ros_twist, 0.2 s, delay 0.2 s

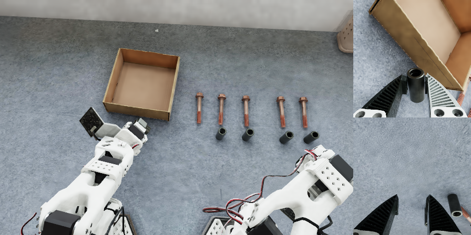R 113 -249 74, 18 -25 -95, 70 72 -5, 21. L 205 69 46, 72 -15 -68, 45 -64 62, 17. Camera -6 -1 562, 41 -1 -91, 3 -100 2

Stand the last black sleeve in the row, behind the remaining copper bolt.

right_twist: {linear: {x: 0.000, y: 0.000, z: 0.000}, angular: {x: 0.00, y: 0.00, z: 0.00}}
right_gripper: {position: 0.022}
left_twist: {linear: {x: -0.019, y: -0.156, z: -0.002}, angular: {x: 0.84, y: -0.93, z: -1.33}}
left_gripper: {position: 0.000}
